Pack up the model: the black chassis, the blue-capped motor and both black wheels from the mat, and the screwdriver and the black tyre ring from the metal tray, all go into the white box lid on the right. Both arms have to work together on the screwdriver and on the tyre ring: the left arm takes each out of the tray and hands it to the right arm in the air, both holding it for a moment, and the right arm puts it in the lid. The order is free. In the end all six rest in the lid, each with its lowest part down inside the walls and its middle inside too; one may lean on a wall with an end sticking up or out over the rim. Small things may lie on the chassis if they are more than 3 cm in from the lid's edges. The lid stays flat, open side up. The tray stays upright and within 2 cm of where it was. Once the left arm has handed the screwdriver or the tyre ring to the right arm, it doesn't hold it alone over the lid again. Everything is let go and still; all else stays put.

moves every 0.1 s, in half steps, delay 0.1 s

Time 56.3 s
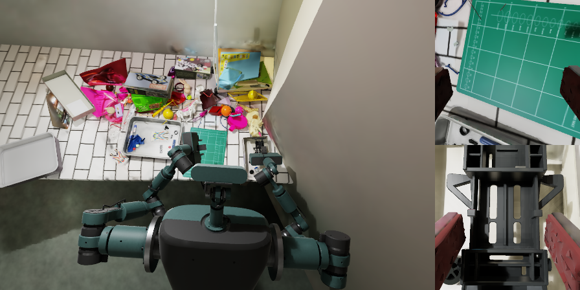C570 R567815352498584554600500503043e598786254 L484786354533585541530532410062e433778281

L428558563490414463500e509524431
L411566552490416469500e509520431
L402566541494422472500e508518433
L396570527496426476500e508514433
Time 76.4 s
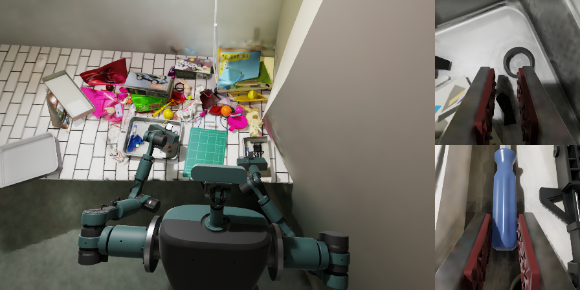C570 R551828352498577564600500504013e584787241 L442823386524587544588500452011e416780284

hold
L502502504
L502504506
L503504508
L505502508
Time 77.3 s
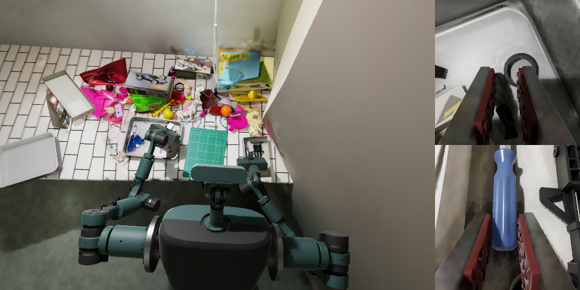C570 R551828352498577564600500504013e584787241 L443825388524587543588500452011e416779286

L505504508
L503504508
L503502508
L502504506
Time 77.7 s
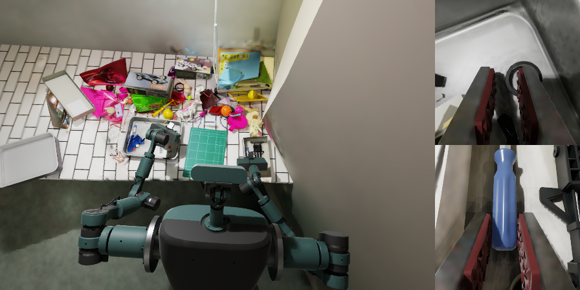C570 R551828352498577564600500504013e584787241 L443826390524587543588500452011e416778287

L500500500
L500500500
hold
hold
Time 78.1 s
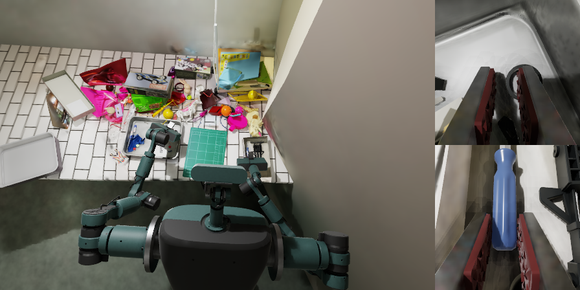C570 R551828352498577564600500504013e584787241 L444826390524587543588500452011e416778287

hold
hold
L502496502
L504492504
L502494504
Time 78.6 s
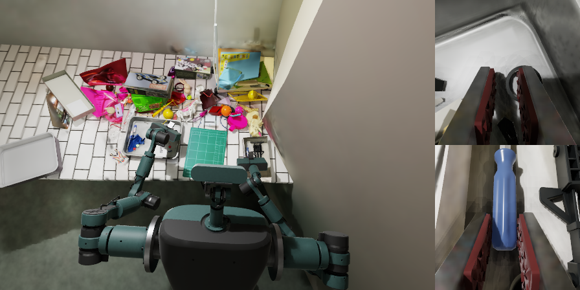C570 R551828352498577564600500504013e584787241 L444826391524587544588500452011e417778287

hold
hold
hold
L502504502
L502508502
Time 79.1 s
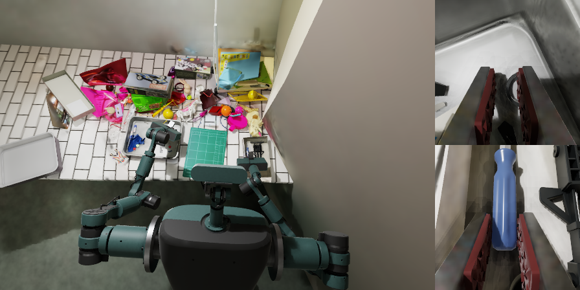C570 R551828352498577564600500504013e584787241 L444826391524587543588500452011e417777288

L502506502
L500506502
L500508502
L500508500
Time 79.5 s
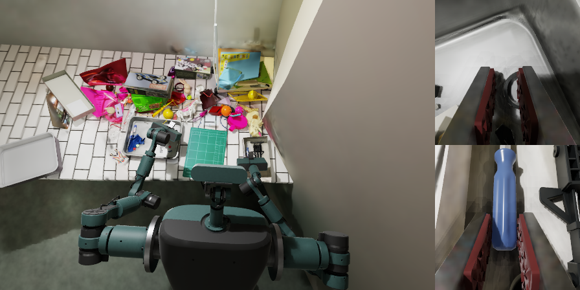C570 R551828352498577564600500504013e584787241 L444827391524587543588500452011e417777288

L500500500
L500500500
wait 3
L498502500
L500504500
L500506502
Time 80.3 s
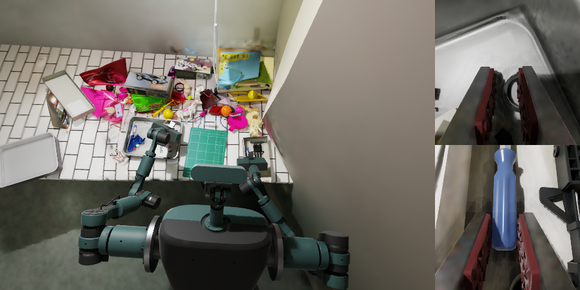C570 R551828352498577564600500504013e584787241 L445828392524587544588500452011e417777288

L500500500
L500500500
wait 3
L498502496
L498504494
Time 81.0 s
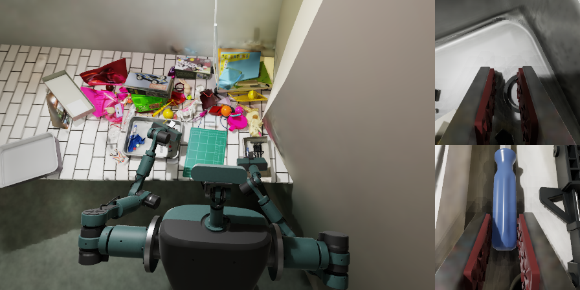C570 R551828352498577564600500504013e584787241 L445828392524586544588500452011e417777288

L498504496
hold
hold
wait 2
R500500500500500500514 L500502500500500500489
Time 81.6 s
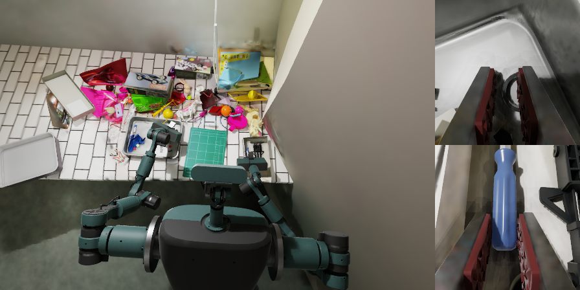C570 R551828352498577564600500504013e584787241 L445828392524586545588500452011e417777288

R500500500500500500510 L500502500500500500489
hold
hold
hold
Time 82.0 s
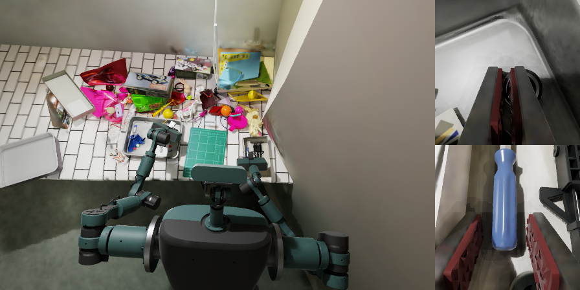C570 R551828352498577564600500504023e584787241 L445828392524586545588500452003e417777288

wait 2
R501466490 L499452490
R501430478 L499404480
R500418476 L499392478
R500420476 L501390480
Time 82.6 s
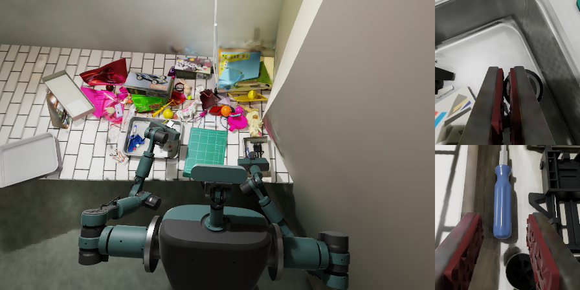C570 R552819349498577564600500503023e583787240 L444817388524587543588500452002e417777287

R499456488 L499440490
R498488498 L500482500
hold
hold
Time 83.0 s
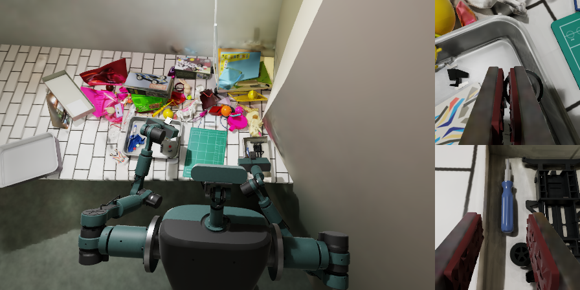C570 R551810347498577564600500503023e580786240 L444805387524586544588500452002e420776289

hold
L515504491498502494499e506502496
L554516464491508483499e523504484
L604526431482516465499e544508469
L646522402477524449499e563508456
L669504385474526440499e575504447
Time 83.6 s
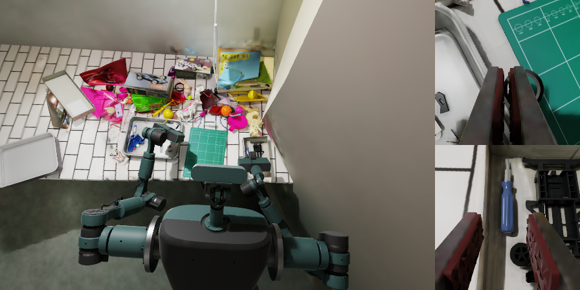C570 R551810347498577564600500503023e580786240 L460809376543584533581479445002e426777285

L680476372475526429499e582498438
L672444372479524423499e584490434
L651418384483520423499e580482437
L622404404487514429499e572478443
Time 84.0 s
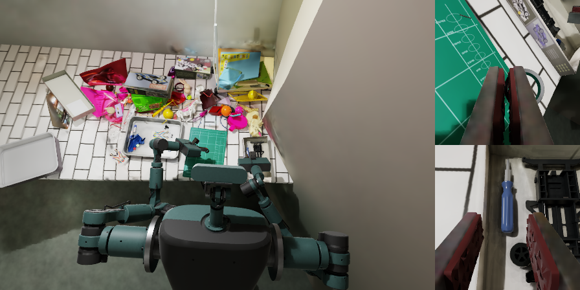C570 R551810347498577564600500503023e580786240 L500799347588546507541431440001e444775271

L589404426490508439499e561476452
L557420448493504452500e546478465
L528452472498502470500e527486480
L509482489499500488500e510494493
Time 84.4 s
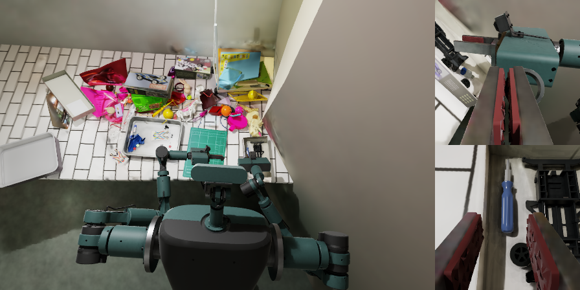C570 R551810347498577564600500503023e580786240 L513783336599515501513419442001e454772263

L502496498
hold
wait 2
R494504496498502506500e498500496
R477510487493506520500e491500489
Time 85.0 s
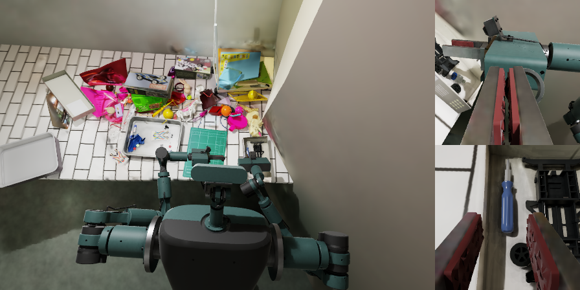C570 R551811347497577564600501503023e580786239 L514782335599512501510419442001e455771262

R454516475487512541500e481498479
R434516466482518559500e472496468
R417510457477526576500e463492460
R407496454470532586500e457490455
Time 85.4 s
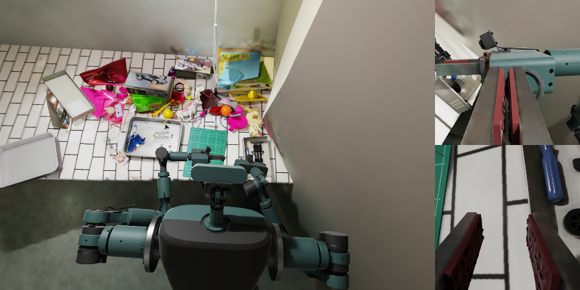C570 R538814340472579555590541486023e575785234 L514782335599512501510419442001e455771262

R407478454466534592500e453486455
R411458460463540601500e451480449
R426442469461542601500e449476449
R449430479460542597500e451474453
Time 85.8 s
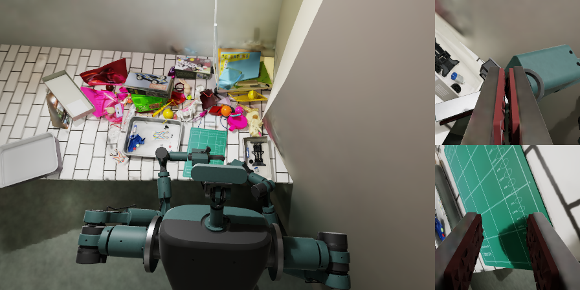C570 R521808332439562549542578453023e566782225 L514782335599512501510419442001e455771262

R469426488460542593500e453472455
R490428495462540587500e457470459
R506436500467534574500e462472466
R516448503474528562500e468474472
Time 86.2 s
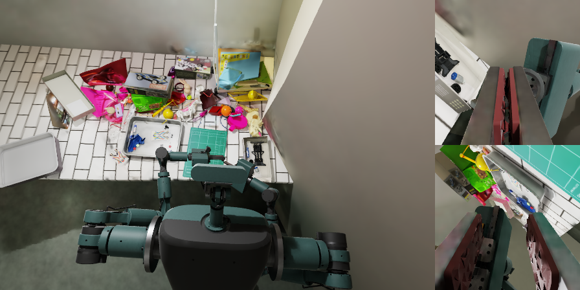C570 R515791330424526559465560428023e556776215 L514782335599512501510419442001e455771262

R518462503481522545500e477480479
R514480501490512525500e487488489
R506494500497504510500e496496496
hold
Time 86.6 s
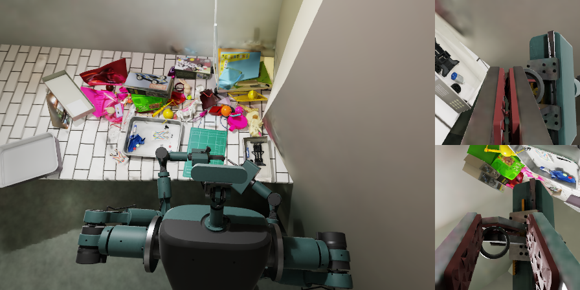C570 R518786330426515565446544428023e552773212 L514782335599512501510419442001e455771262

hold
hold
hold
R493490509500500500517
R485480515500500500517
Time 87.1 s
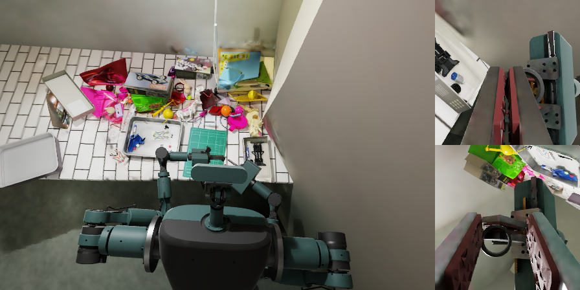C570 R518785331426515566445543428034e552772212 L514782335599512501510419442001e455771262

R487484511500500500506
R492494507
R494498504
R496498502
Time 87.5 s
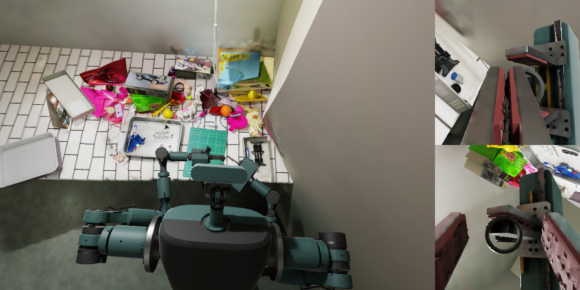C570 R516783332426515566445543428040e551772214 L514782335599512501510419442001e455771262

R496498502e510506499
R494498502e510508499
R494498502
R494498502
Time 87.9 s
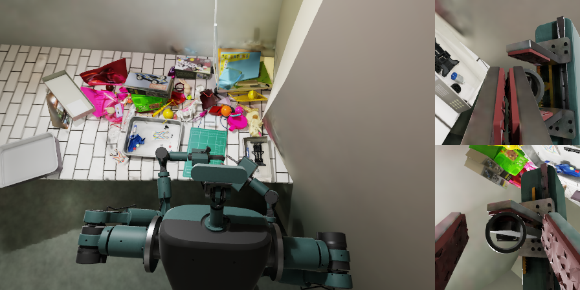C570 R515782333426515566445543429040e551772214 L514782335599512501510419442001e455771262

R494498502
R496498502
hold
hold
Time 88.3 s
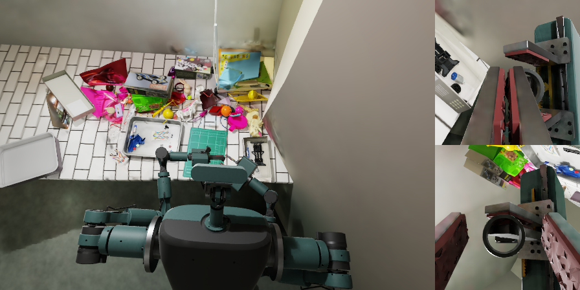C570 R514782333426515566445543428040e551772214 L514782335599512501510419442001e455771262

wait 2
R500498500500500500460
R500500500500500500460
R500500500500500500475
R500500500500500500479
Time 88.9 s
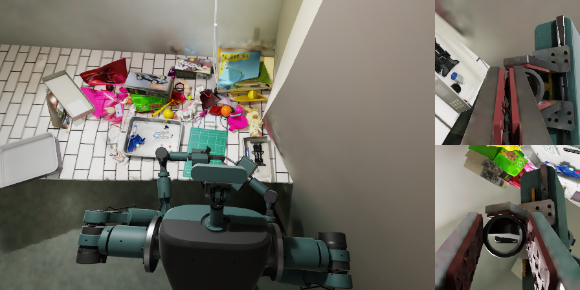C570 R514782333426515566445543428022e551772214 L514782335599512501510419442001e455771262

R500500500500500500479
R500500500500500500479
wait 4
L500500500500500500514
L500500502500500500511
hold
hold
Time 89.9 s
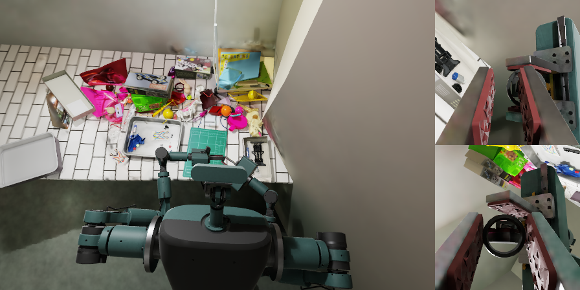C570 R514782333426515566445543428022e551772214 L513782336599512502511419442012e455771262

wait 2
L494498500
L488496503
L488496503
L488498503
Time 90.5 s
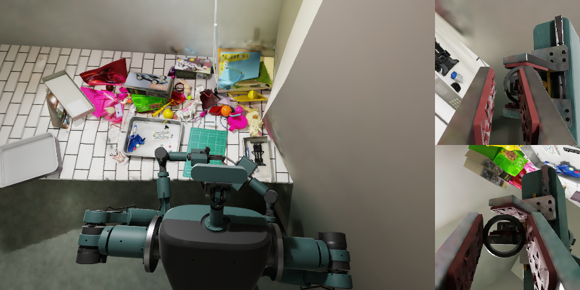C570 R514782333426515566445543428022e551772214 L512782335599511501510419443012e454772262

L490498503
L484482503
L478464505
L486476505
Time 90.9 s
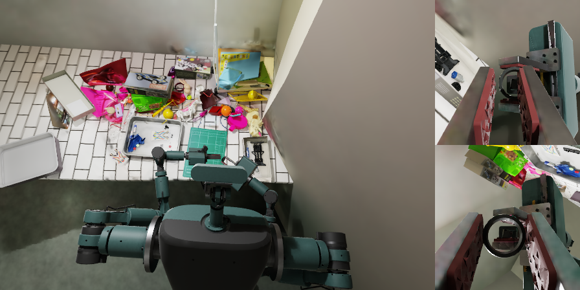C570 R514782333426515566445543428022e551772214 L509779336599511501510419443012e454772263

L496494502
hold
hold
R500506498503496492490e506504502
R503524492514488469490e524518506
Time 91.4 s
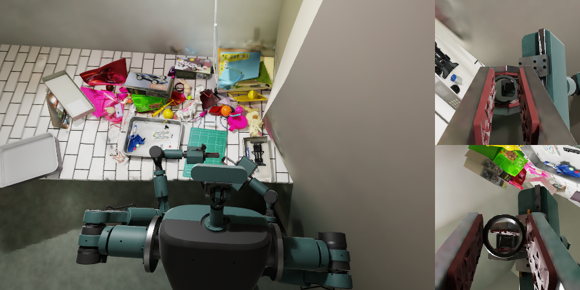C570 R514782333426515565446544428022e552773214 L508777337599511502510419442012e454771264

R513548483528476440490e549534513
R533574478538464413490e573546519
R559592478543456395490e592550526
R589598482545452387490e604546529
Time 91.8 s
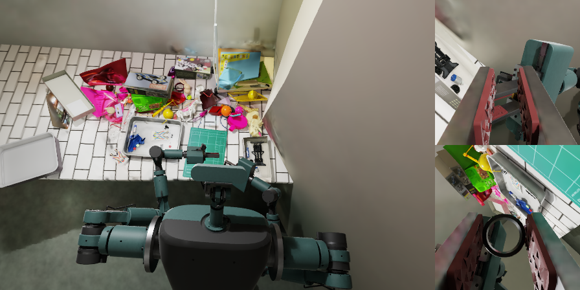C570 R518794329427540555493576436022e563780218 L508777337599511502510419442012e454771264

R621596488544448379490e616542532
R646582496540448377490e621532534
R659558504534450381490e617522534
R657532508527456394490e606512529
